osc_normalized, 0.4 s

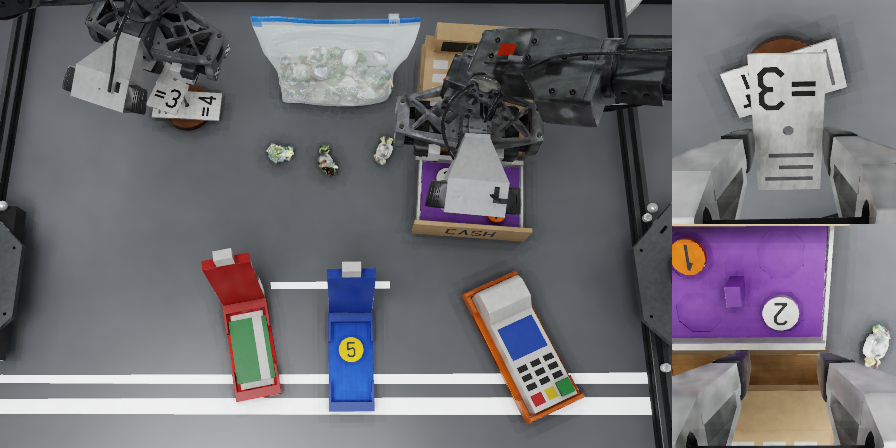R 139 -147 96, 0 1 -100, 7 100 1, 37. L 252 190 90, 2 1 -100, 34 94 1, 39. Camera -158 -16 826, 28 1 -96, 0 -100 -1

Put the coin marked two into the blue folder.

[-0.001, -0.001, -0.078, 0.000, 0.000, 0.000, -0.14, 0.009, -0.005, 0.006, -0.001, -0.003, 0.005, 1.00]
